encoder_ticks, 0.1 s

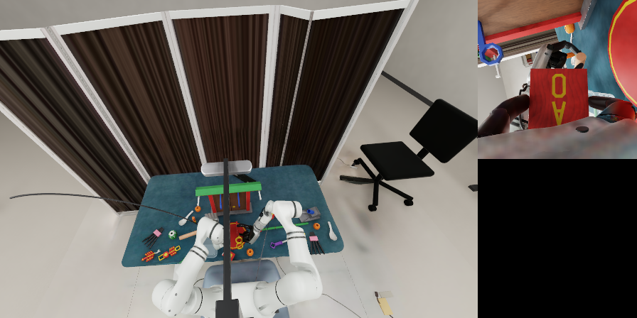R joints 92 -79 -21 -70 -156 44 -99, 357 -12 136, 45 88 -15, -28 -2 -96, 65, tips 0 91 124, -9 145 139, -14 82 80, -29 82 69, -48 84 66. L joints -117 -108 30 -80 128 -50 204, 433 143 54, -11 -16 -98, 96 25 -15, 23, tips -5 98 110, 14 117 136, 14 82 76, 29 81 63, 47 85 58. Camera -106 -20 1255, 69 -2 -73, -7 -100 -4
3099,1151,1807,1255,276,2544,925,65,0,91,124,-9,145,139,-14,82,80,-29,82,69,-48,84,66,714,825,2390,1137,3503,1482,4371,23,-5,98,110,14,117,136,14,82,76,29,81,63,47,85,58

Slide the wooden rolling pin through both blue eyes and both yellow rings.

3099,1151,1807,1255,276,2544,925,21,0,91,124,-9,144,139,-14,82,80,-29,82,69,-48,84,66,712,828,2390,1133,3502,1483,4372,0,-5,98,110,14,117,136,14,82,76,29,81,63,47,85,58
